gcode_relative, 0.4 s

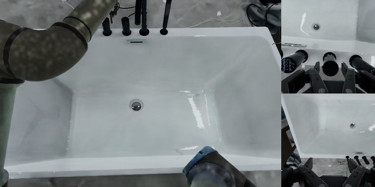R 376 -376 977, 48 -2 -88, 0 100 -2, 88. L 821 151 642, -5 1 -100, -7 100 2, 57. Camera 73 7 1309, 45 -3 -89, -3 -100 1

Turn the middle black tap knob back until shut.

T2 G91 G1 X-0.9 Y-0.6 Z-5.0 A-0.1 B0.1 C-0.4 S20.4
